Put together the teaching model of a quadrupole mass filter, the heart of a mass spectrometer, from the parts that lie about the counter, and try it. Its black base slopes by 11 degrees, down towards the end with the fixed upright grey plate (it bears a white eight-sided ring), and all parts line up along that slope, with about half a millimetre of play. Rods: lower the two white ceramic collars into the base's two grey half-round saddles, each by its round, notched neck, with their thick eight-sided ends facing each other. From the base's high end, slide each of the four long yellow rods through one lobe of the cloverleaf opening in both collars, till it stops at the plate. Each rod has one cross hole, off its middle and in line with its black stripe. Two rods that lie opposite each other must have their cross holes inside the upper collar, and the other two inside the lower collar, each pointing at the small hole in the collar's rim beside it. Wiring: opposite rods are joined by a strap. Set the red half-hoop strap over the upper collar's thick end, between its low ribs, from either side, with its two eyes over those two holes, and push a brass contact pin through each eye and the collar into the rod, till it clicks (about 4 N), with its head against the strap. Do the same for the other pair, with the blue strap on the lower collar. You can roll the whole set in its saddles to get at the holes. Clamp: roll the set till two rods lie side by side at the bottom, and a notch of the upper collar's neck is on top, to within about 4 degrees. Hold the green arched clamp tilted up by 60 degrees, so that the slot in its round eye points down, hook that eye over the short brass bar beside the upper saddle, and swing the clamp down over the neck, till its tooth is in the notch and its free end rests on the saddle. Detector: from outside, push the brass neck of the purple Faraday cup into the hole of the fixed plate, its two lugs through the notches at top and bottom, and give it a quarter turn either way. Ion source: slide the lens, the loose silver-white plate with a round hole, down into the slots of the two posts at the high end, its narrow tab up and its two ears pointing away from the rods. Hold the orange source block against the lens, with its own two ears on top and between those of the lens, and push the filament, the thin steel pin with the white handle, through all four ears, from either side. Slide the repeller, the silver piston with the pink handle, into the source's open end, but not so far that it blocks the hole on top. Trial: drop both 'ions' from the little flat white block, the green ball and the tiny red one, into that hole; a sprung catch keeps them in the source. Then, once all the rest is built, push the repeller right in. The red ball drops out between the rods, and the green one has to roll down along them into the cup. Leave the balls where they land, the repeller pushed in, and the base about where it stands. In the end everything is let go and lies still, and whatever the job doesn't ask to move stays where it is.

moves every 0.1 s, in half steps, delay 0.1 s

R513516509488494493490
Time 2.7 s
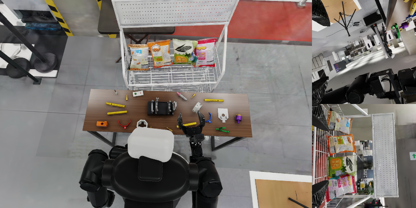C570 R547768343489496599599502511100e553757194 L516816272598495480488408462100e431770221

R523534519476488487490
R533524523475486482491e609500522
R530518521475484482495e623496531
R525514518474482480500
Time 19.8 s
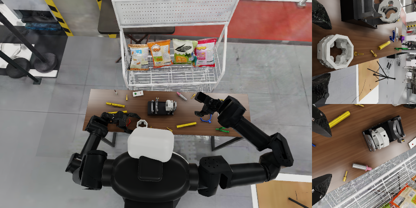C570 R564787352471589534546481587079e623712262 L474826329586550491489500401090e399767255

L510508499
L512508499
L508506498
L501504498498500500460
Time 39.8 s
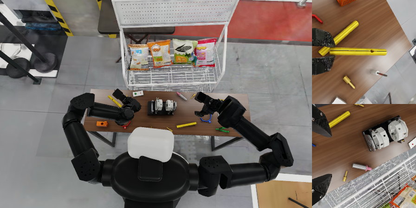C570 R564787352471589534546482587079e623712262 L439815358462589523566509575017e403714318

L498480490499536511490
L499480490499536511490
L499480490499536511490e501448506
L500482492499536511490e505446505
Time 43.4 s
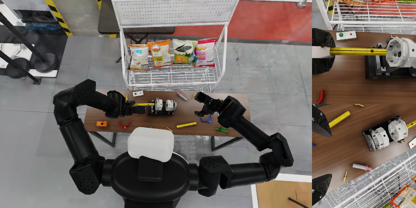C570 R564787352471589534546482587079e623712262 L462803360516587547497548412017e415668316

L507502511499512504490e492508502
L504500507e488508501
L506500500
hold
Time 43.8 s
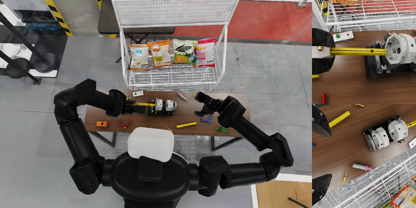C570 R564787352471589534546482587079e623712262 L463803361517587546490548413017e415669316

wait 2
L506498500
L513498501
L515498502501498498490
L516500504
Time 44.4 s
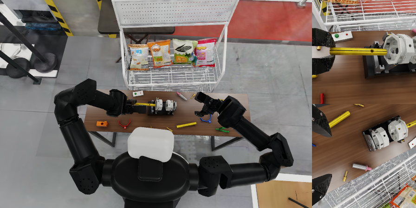C570 R564787352471589534546482587079e623712262 L464803361518587546490548413017e416669317

L515502502
L517502502
L513502501e497512505
L511502501e493512504
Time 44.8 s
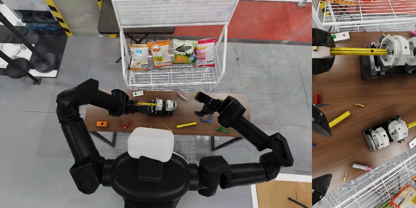C570 R564787352471589534546482587079e623712262 L467803362518587546491548413017e417670318

L513500501
L511500501
L506500500
L506500500
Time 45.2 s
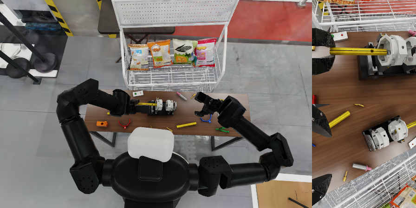C570 R564787352471589534546482587079e623712262 L469804362518587546491548413017e417672318

L508500500
L511502501
L513502501e497512505
L515502500e497514505
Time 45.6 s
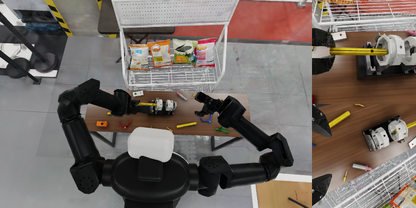C570 R564787352471589534546482587079e623712262 L470804362518587546491548413017e417672319

L516502500
L515502502
L515502502
L515502502
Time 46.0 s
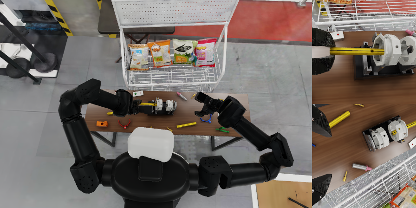C570 R564787352471589534546482587079e623712262 L472805362518587546491548413017e418674319

L515502500
L515502500e497514505
L516500500e495516505
L516502500
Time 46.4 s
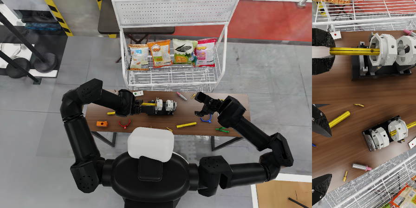C570 R564787352471589534546482587079e623712262 L475805362517587546491548413017e419675320

L516502500
L515502500
L517502502
L515502502
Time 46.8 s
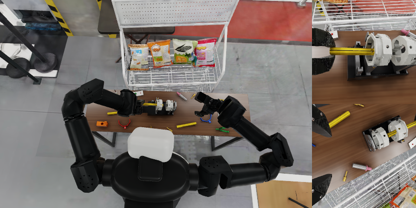C570 R564787352471589534546482587079e623712262 L478805362518587546491548413017e420677321

L515502500e497516505
L515502500e495518505
L518502499
L516502500
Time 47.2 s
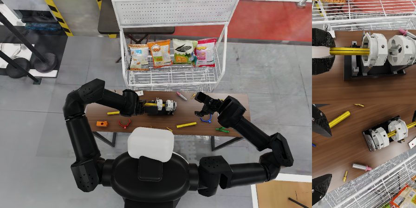C570 R564787352471589534546482587079e623712262 L480806362518587546491548413017e420679322

L515500500
L513500501
L511500501e495516503
L509502502e492518502
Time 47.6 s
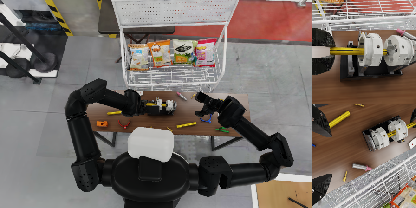C570 R564787352471589534546482587079e623712262 L482806362518587546491548413017e422681323

L511502501
L510500499
L513500501
L515502502
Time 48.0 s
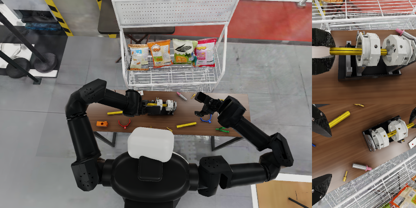C570 R564787352471589534546482587079e623712262 L484807362518587546491548413017e421683323

L515502500e499516504
L513500501e497518503
L515502500
L515502500
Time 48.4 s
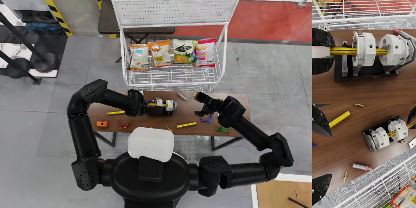C570 R564787352471589534546482587079e623712262 L486807362518587546491548413017e422685324

L516502500
L516502500
L516502500e501518504
L515502500e499520502
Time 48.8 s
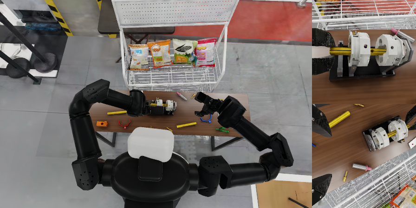C570 R564787352471589534546482587079e623712262 L489808362518587546491548413017e424686324

L516502500
L515502500
L516502500
L516502500
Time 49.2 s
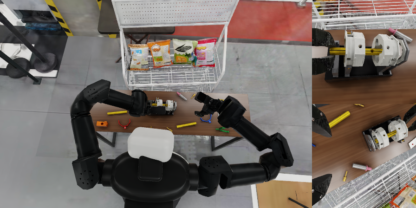C570 R564787352471589534546482587079e623712262 L492808362518587546491548413017e424689325

L515502500e500520502
L515502500e497524503
L516502500
L516502500
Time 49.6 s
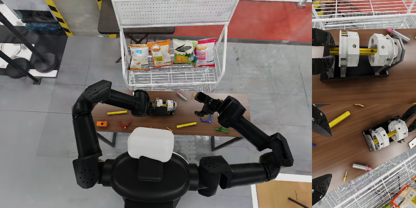C570 R564787352471589534546482587079e623712262 L494809362518587546491548413017e425692325

L511502501
L504500501
hold
hold
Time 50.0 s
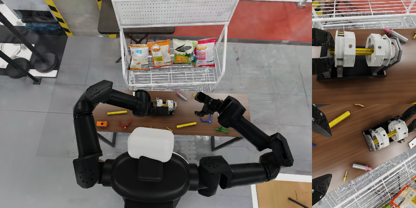C570 R564787352471589534546482587079e623712262 L496809362518587546491548413017e426693326

L502500500500500500514
L502498500500500500506
hold
hold
hold
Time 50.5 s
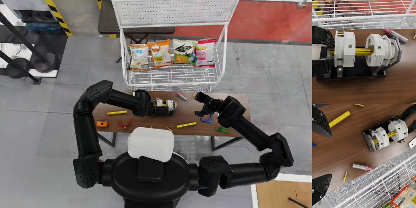C570 R564787352471589534546482587079e623712262 L496809362518587546491548413023e425691325

hold
L494472485
L489444472
L469432467497500497500
L447436468495500495500e417464474
L428460477491496496514e405482468
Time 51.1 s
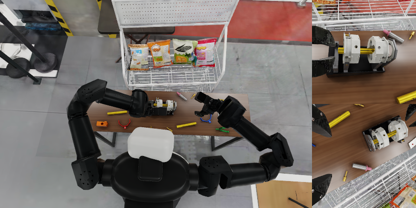C570 R564787352471589534546482587079e623712262 L491799356518588545491547412023e419686323

L430478485490496494514
L427490490491496496511
L423496491489496497500
L424500492488496495500
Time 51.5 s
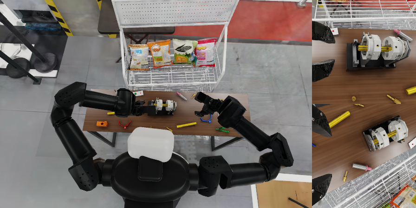C570 R564787352471589534546482587079e623712262 L477795353520590539494541409035e402684316

L422502493488494495500e416512445
L421506491488494495500e419518442
L424508492488494493500
L424510492486494493500
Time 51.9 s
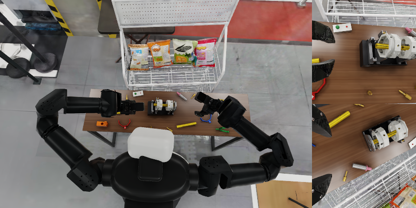C570 R564787352471589534546482587079e623712262 L460795352523592531498532405036e385685304

L422510495486494495500
L421510499486494495500
L421512499488494495500
L451508500493494496500e469522460
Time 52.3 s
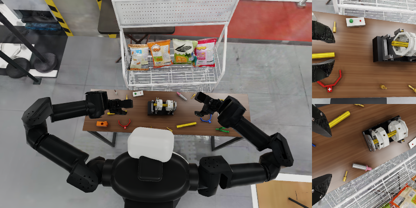C570 R564787352471589534546482587079e623712262 L448797351526594523501523403036e376687295

L452510498491494496500e472526464
L442512498488496495500
L422518501488492495500
L452512500493494498500
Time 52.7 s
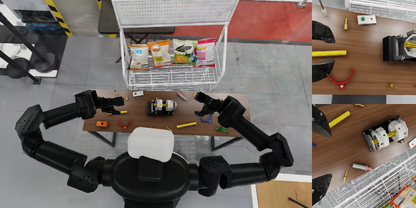C570 R564787352471589534546482587079e623712262 L437799351528594517504516401036e370692286

L452514500493496498500
L443518496490498494500
L419526500488494495500
L452516498491496498500
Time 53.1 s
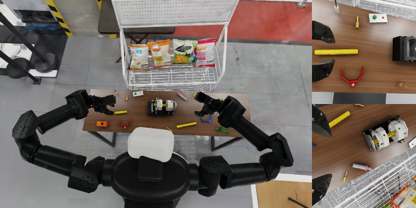C570 R564787352471589534546482587079e623712262 L426802351531594512506510401036e367695281

L452522500494494500500
L451526496491498496500e496520491
L439532497491496498500
L454526497493496498500
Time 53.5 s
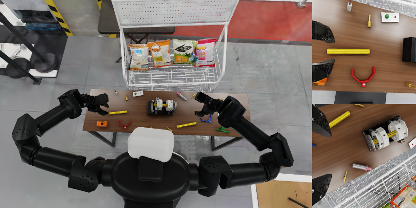C570 R564787352471589534546482587079e623712262 L416806351533594507508505400036e366697279

L470528497494498500500
L481530499496498499500
L491528496
L490526494
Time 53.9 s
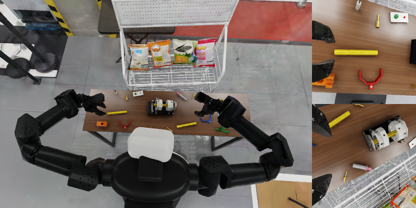C570 R564787352471589534546482587079e623712262 L411810351534594505510502401036e367699281

L495520495496498501500
L495518495
L495516497
L495516497
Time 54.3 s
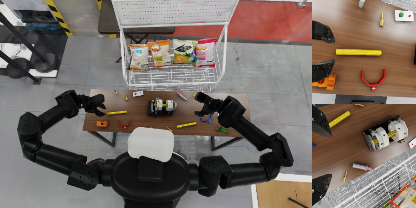C570 R564787352471589534546482587079e623712262 L410814351534594504511501401036e368699283

L495516497498500499500
L497510497
L497506497
hold
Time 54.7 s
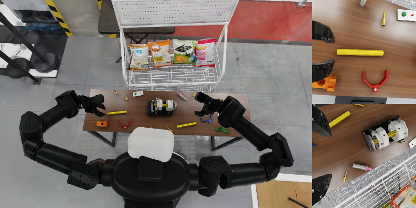C570 R564787352471589534546482587079e623712262 L409816351534594504511500401036e368700284

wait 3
L503518497
L508530498
L507532496496502501500
L508526498
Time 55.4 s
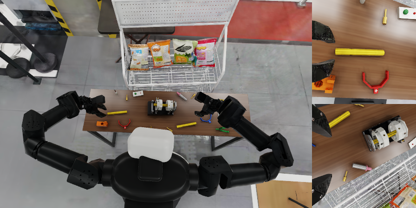C570 R564787352471589534546482587079e623712262 L410820351534594503511500401036e369701286

L506522500
L506518499
L504516499
L504510501
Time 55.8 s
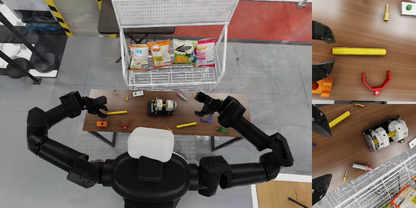C570 R564787352471589534546482587079e623712262 L412824351534594502510499401036e371702289

L502510500
L504510501
L504514501
L502508500
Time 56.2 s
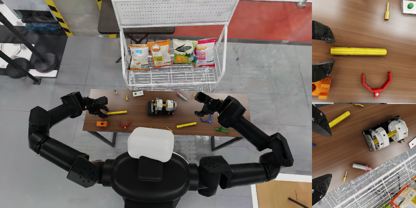C570 R564787352471589534546482587079e623712262 L412826351534594502510499401036e372702291

L500504498500500500464
L500500500500498500464
L500500500500498500474
L500500500500500500485
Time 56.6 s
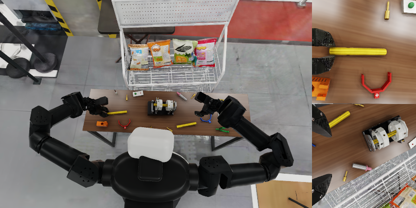C570 R564787352471589534546482587079e623712262 L413826351534594502511498401017e372702291

L500500500500500500485
L500500500500500500484
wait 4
L500476500502500501490
L502452501
L530428511509504502490
L551420520514506505490
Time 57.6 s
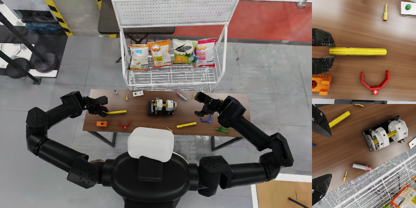C570 R564787352471589534546482587079e623712262 L413821351532595503511499401017e371700289

L579422525516508506490
L586430532518508508490
L587446525518510506490e514488521
L578458522516510506490e515494525
